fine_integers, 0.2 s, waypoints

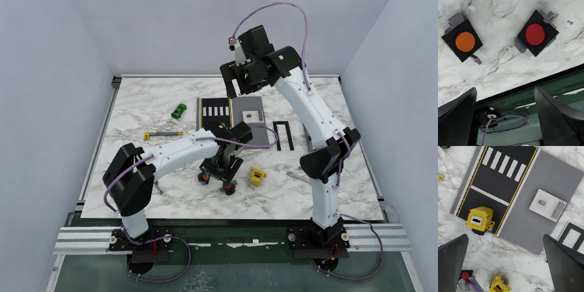R 431 -39 267, 57 30 -76, 47 -88 0, 85. L 179 46 95, 4 -2 -100, -52 -85 0, 65. Camera -108 40 840, 49 -1 -87, -1 -100 0
43094,-3880,26660,-27214,-6758,-9984,8483,17934,4619,9482,30170,-8446,703,6498

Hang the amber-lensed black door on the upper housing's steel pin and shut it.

43248,-3857,26131,-27316,-6764,-9825,8600,19061,6928,10159,27423,-14808,610,6602
